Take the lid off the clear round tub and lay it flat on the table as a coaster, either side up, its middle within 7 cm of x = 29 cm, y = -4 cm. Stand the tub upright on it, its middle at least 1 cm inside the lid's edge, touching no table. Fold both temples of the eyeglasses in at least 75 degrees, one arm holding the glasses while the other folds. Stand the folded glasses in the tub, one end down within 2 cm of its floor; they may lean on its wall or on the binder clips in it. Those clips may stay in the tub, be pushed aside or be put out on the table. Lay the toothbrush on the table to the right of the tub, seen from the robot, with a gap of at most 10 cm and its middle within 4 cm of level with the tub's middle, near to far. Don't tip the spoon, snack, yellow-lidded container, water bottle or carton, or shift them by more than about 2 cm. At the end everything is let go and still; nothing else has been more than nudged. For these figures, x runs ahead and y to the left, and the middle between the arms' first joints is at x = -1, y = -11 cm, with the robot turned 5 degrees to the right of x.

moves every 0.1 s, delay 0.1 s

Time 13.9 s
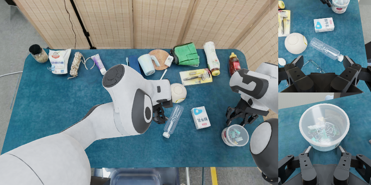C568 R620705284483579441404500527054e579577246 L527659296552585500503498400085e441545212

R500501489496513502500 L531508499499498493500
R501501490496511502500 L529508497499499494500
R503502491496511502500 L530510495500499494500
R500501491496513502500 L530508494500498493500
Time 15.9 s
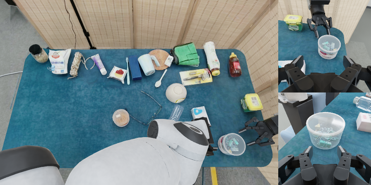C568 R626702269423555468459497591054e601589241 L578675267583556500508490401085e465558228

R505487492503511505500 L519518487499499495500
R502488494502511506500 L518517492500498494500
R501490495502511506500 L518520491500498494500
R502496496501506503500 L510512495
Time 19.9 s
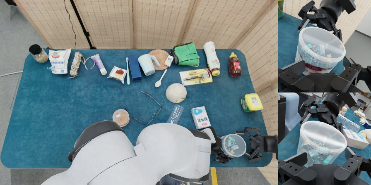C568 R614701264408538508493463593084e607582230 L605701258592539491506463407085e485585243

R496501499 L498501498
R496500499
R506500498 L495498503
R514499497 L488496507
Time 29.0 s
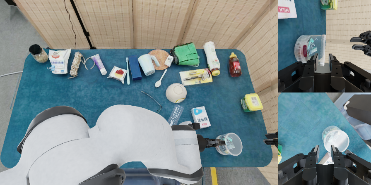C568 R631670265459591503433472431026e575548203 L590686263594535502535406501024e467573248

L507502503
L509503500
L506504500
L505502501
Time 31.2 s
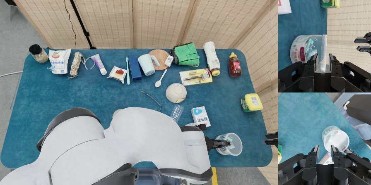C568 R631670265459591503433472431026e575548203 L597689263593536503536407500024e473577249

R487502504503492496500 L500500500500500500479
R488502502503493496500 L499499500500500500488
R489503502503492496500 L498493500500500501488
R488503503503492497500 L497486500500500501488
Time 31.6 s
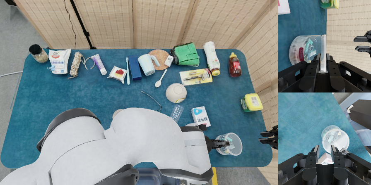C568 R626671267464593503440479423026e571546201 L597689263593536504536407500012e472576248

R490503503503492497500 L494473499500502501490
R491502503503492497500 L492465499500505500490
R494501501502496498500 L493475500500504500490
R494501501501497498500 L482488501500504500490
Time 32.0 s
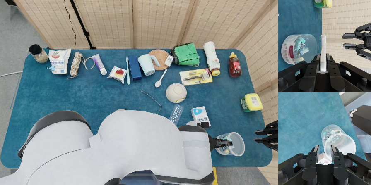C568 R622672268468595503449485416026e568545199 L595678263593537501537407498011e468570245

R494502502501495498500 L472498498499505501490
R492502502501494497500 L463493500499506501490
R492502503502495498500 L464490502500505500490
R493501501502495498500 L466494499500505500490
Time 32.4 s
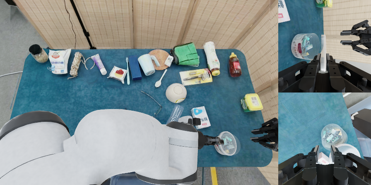C568 R619672269471596502454488412026e566545198 L583676264592539495539408496011e461564243

R493502502502495498500 L465498499500506500490
R495501502501497498500 L478497501500504500490
R495501501501497498500 L479497500499504500490
R495501501501495498500 L474499497500504500490
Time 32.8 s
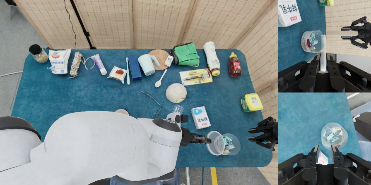C568 R616673269473596502459491409026e565544197 L571676264591540489539408493011e454558239

R492502502501494498500 L462499500500505500490
R495502502501497499500 L475498502500503500490
R497501501501497499500 L480499500499504500490
R495501501501496498500 L476500499500505500490
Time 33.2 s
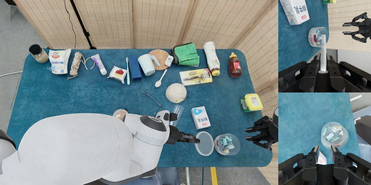C568 R614674270476597502464493407026e563544196 L559676264590540485539409491011e450555236

R492501502501495498500 L462501501500506500490
R494501501501496498500 L475499502500503500490
R497501501501496499500 L481499499500504500490
R496502501501495498500 L476500498500505500490
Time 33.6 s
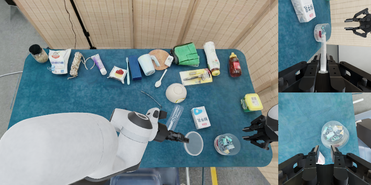C568 R612674271478598502470495405026e562544195 L548677265589541479539409489011e446553234

R493503502501495498500 L462501502499505500490
R495502501501497498500 L474499503500503500490
R497501501501497499500 L480499500500504500490
R497501501501495498500 L477499498500505501490
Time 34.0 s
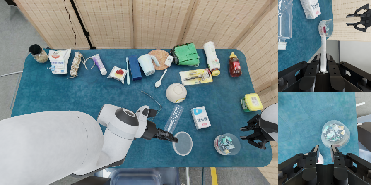C568 R610675271481598502476497403026e561544195 L536677265587542474539409486011e442552232

R494503502500494498500 L463501501499506500490
R495502501500497498500 L475500502500503499490
R497502501501497499500 L479500501500504500490
R497502501501496498500 L475501499500505501490
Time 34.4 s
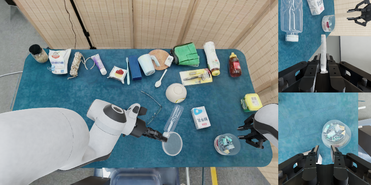C568 R608675272483599501482498402026e560544195 L525678266585542468539409484011e439551232

R494504501501495498500 L463500502500505500490
R496503501500496498500 L475499502500503499490
R498503500500496499500 L480500499500504500490
R499503501500495498500 L476501499500505500490
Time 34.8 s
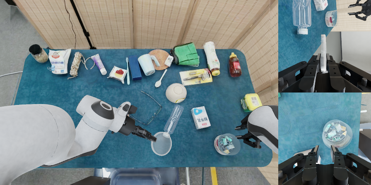C568 R606677272486599501489500401026e559544195 L513679266583543464539410481011e436550232

R496505502501495498500 L463501503499505500490
R497504501501497498500 L475499502500503499490
R498504500500497499500 L480500500500504500490
R499503501500495498500 L476501500500506500490
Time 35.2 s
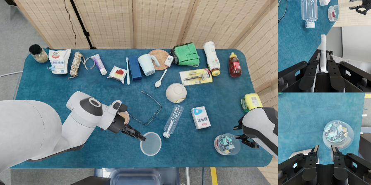C568 R605678273488599501495501400026e559544195 L502679267580543459538410479011e432550232

R497505501500494498500 L462501503499506500490
R498505501501497499500 L475500503499503499490
R499505500500497499500 L480502501500504499490
R500505501500495498500 L477503500501505500490
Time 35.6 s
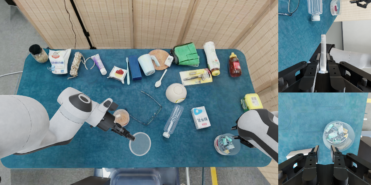C568 R604679273491600501501501400026e559544195 L490680267577543454537410478011e429551234

R498507501500494498500 L463503503500505500490
R499506501500497499500 L476501502499503499490
R500506501500497499500 L485510501499505499490
R500506502500495498500 L485519501500506500490
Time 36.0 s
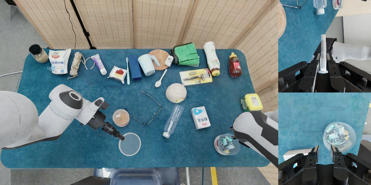C568 R603681273493600500507501400026e560544196 L479681268575543450536410476011e426552236

R498507502500494497500 L477523502500505500490
R499507500500495498500 L481519502500503499490
R500506500500496498500 L490515501500504499490
R501506500500497499500 L496514502500503499490
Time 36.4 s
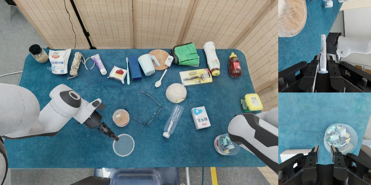C568 R603684273496600500515501401026e560544198 L472690268571543445534410474011e423558244

R501505501500497499500 L495513502500502500490
R501504501 L495510501
R501503501500498499500 L496506500500502500490
R500503500 L499504501
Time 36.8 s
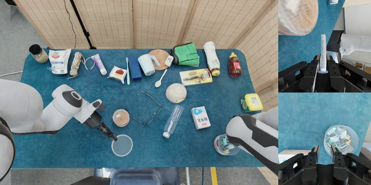C568 R603685273498600500518501402026e561544199 L470695268570543443534410473011e422561249

R500504500500498499500 L500505501
R500506500500497499500 L501506501
R500508501500495498500 L500507501
R500507501500495499500 L500507501
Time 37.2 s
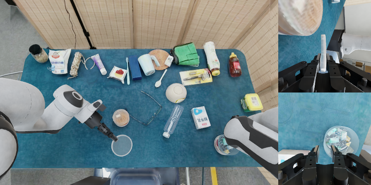C568 R603686273499600500522500402026e561544199 L469696268569543442533410473011e421562250

R500504501 L500504501
hold
hold
hold
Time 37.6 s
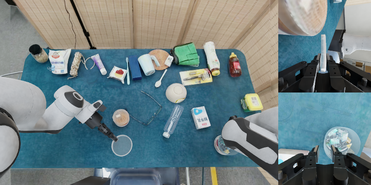C568 R603688273500600500526500403026e562545201 L469698268569543442533410473011e421564252

hold
hold
hold
hold
hold
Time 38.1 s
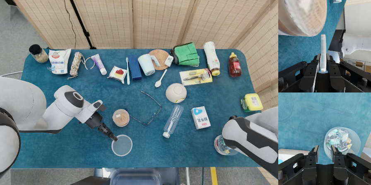C568 R603688273500600500526500403026e562545201 L469698268569543442533410473011e421564252

R500503500 L500500500500500500514
R500507501 L500500500500500500511
R500509501 L497506503503500503511
R500509501 L494511506507500507500
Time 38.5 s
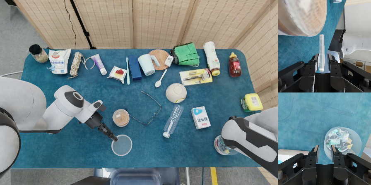C568 R603690273500600500526500403026e563545202 L469699268569543442533410472021e421563252

R499507501 L491511507507500508500
R499508501 L490506506505500507500
R500508501 L486501510502500504500
R500507501 L484496512
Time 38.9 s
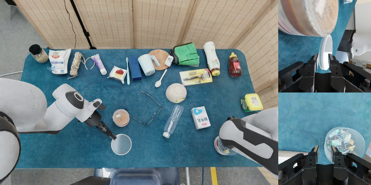C568 R602693274499600500526500403026e565546205 L466702271565554446541416465022e423562250

R500505501 L485481512501500501500
R500504500 L485472511503500503500
R500504500 L488467508504500505500
R501502500 L493479504502500503500
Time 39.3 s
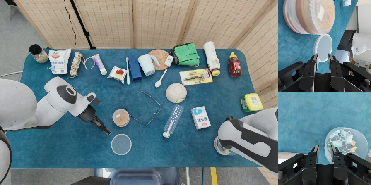C568 R602695274499600500526500403026e566547207 L460697277563557447543418463022e422559246

R501502500 L494486502501500502500
R501502500 L494488503501499502500
R500502500 L493483505502499503500
R500502500 L495484503
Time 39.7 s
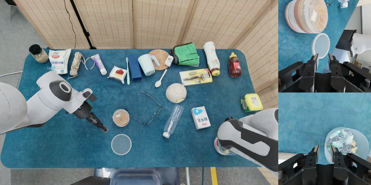C568 R602696274499600500526500403026e567547208 L457688279561562450547421460022e423554239

L496491500
R500501500 L497494501500500501500
R500501500 L497493502
R500501500 L497491502501500502500
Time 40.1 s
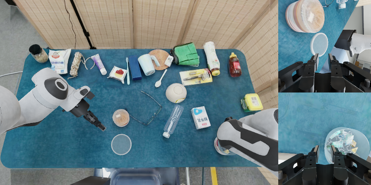C568 R602697274499600500526500403026e567547208 L455684280560563450548422460022e424552235

R500502500 L497493501
L497493501
L498496500
L499498500
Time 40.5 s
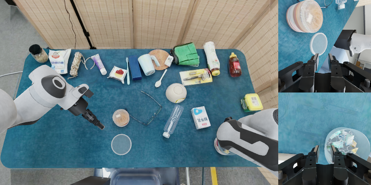C568 R602697274500600500526500403026e567547209 L454681281559564451549423459022e424551233

hold
hold
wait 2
R500500500500500499474 L493496500497496506500
R500500500500500499474 L486493500494493510500
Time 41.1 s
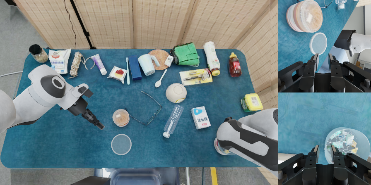C568 R602697274500600500526500403026e567548209 L454681281559564451549423459022e424550232

R500500500500500500477 L482490500493492512500
R500500499500501500487 L483490499492491511500
R500485500500500500495 L486493499493492510500
R500470500 L488493500494493509500
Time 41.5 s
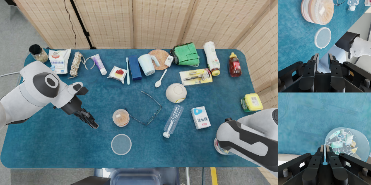C568 R602697274500600500525500403004e566547207 L447677281554569451567430476022e425549228

R499464499 L490494500495494507500
R490468498 L490494501496494507500
R482474499 L488494500495493508500
R481475500 L489494500496494507500
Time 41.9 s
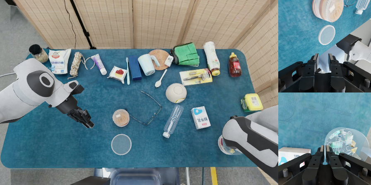C568 R601684274501600500526500403004e559544197 L443675281550571451577437488022e425548225

R475484500500499500496 L491494500496495506500
R469497498500498500496 L491495500496494507500
R462502499500498500496 L490494500496494508500
R476499500 L493495500497496505500
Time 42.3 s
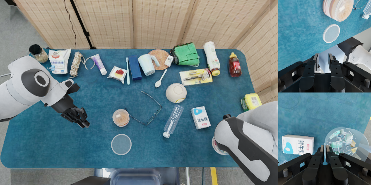C568 R589679274500600500528500404004e553543190 L438673281547574451584446499022e425547223

R478497500500499500496 L493495500497496504500
R473500499 L492496501497494506500
R461500500500498500496 L489495501496494507500
R473499500 L493495500498496504500
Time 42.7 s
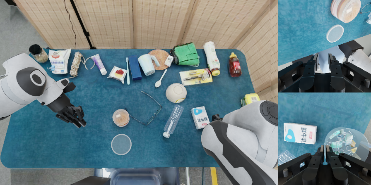C568 R578679274500600500530500405004e550543187 L435671281544575451588453508022e425546221

R478499500 L498498500
R473500500500499500496
R461500500
R473499499500499500496
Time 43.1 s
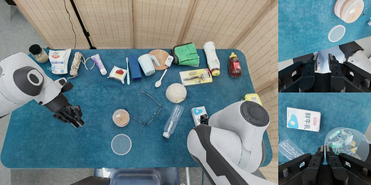C568 R566679274500600500533500405004e548543185 L434670281544576451589456511022e425546220

R478499499
R474499500500499500496
R461499500500498500496
R473499500
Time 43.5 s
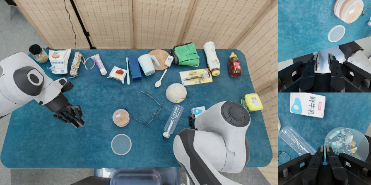C568 R554679274500600500535500406004e546543183 L434670281544576451589455511022e425546220

R478500499500499500496
R474500500
R461500500500498500496
R473499501
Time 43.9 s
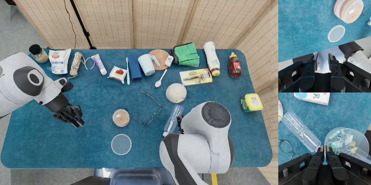C568 R542679273501600500537500407004e545543182 L434670281544576451589455511022e425546220

R478500501
R473500501500499500496
R460500500500498500496
R473500500
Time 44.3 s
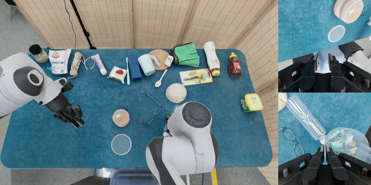C568 R530679274501600500539500408004e544543183 L434670281544576451589455511022e425546220

R478500501499499500496
R473501502
R461500501500498500496
R474500500
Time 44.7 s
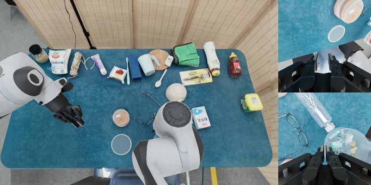C568 R518679274500600500541500409004e543544185 L434670281544576451589455511022e425546220

R479500501500499500496
R473500502
R460500501500498500496
R474500500
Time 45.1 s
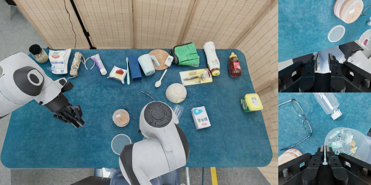C568 R506679274500600500543500410004e542544189 L434670281544576451589455511022e425546220

R478500500
R473500502500499499496
R460500501500498500496
R474500500
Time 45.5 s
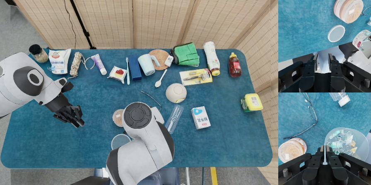C568 R494679274500600501545500411004e541544194 L434670281544576451589455511022e425546220

R479500501499499500496
R473500501500498499496
R460500500
R475500500
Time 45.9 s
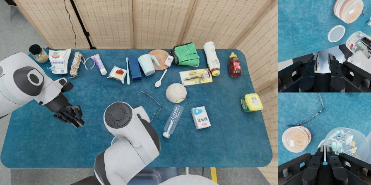C568 R482679274500600500548500412004e541545200 L434670281544576451589455511022e425546220

R481507502500499499496
R477513502
R469517500500498500496
R483518501
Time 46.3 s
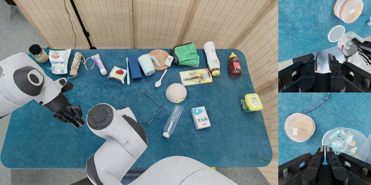C568 R472683273500600500549500413004e540548210 L434670281544576451589455511022e425546220

R498517503
R502516502
R498514501
R498509501
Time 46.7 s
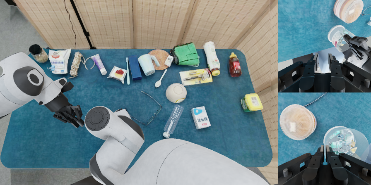C568 R470690273500600500550500413004e539551218 L434670281544576451589455511022e425546220

R498507501
R499507501
R499507501
R499507501
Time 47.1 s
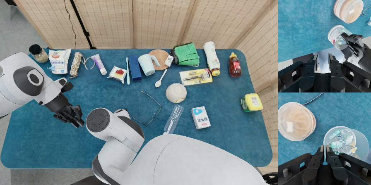C568 R470693273501600500550500413004e538553221 L434670281544576451589455511022e425546220

R498507501
R498505501
R499504500
R499504500
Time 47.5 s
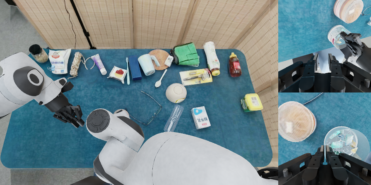C568 R470695274501600501550500413004e538553222 L434670281544576451589455511022e425546220

R499503500
R499503500
R499503500
R499503500
R499503500
R499503500
R499503500
R499503500
R499503500
R499503500
R499503500499501501526
R499503500499501501526
R499503500499500500524
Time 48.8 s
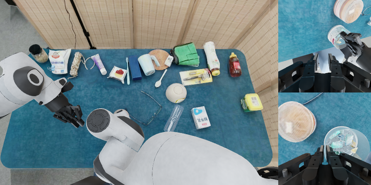C568 R470695274500600500550500413010e538554222 L434670281544576451589455511022e425546220

R500500501500500500515
R500498501501500500506
hold
hold
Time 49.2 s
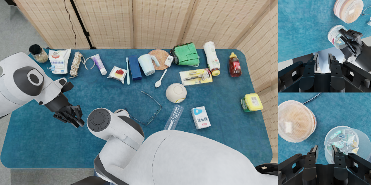C568 R469695274500600500550500413030e538554223 L434670281544576451589455511022e425546220

hold
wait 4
R501482500
R503463500
R513466502504498495500
